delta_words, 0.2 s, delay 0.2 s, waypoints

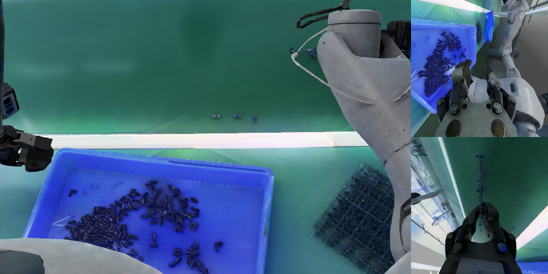R 180 722 648, 9 75 65, -6 66 -75, 5. L -355 649 410, 95 31 -1, 31 -95 0, 28. Camera 858, -10 84 54, 99 12 0

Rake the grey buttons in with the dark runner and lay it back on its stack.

R near 80 tipaway 0 close 5 L right 0 tipaway 0
